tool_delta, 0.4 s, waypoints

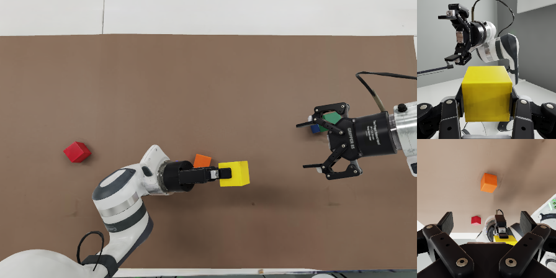R 210 493 43, -67 73 -8, 11 -2 -99, 87. L 54 482 -16, 86 -50 8, -50 -87 -5, 49. Camera 752, 1 99 12, 100 -1 0

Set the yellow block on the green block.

R392544553502465500501 L500500500500500500460
